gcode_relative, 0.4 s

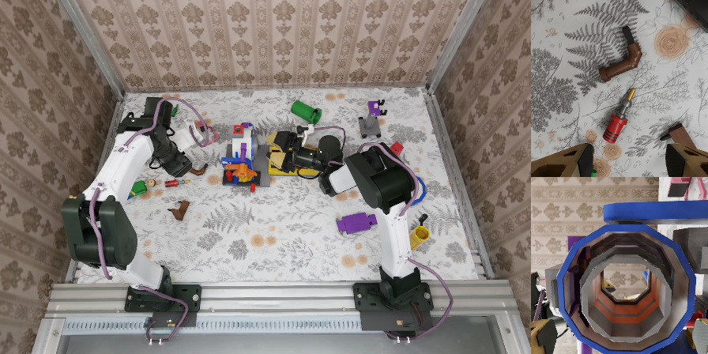R 406 12 118, 33 95 2, 1 2 -100, 78. L 345 271 148, 28 -6 -96, -74 -65 -18, 43. Camera -158 1 948, 49 3 -87, 0 -100 -3

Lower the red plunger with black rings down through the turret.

T1 G91 G1 X0.5 Y0.2 Z0.8 A0.1 B-0.2 C0.1 S79.5
T2 G91 G1 X3.5 Y30.7 Z-31.3 A2.2 B5.4 C-8.4 S43.6
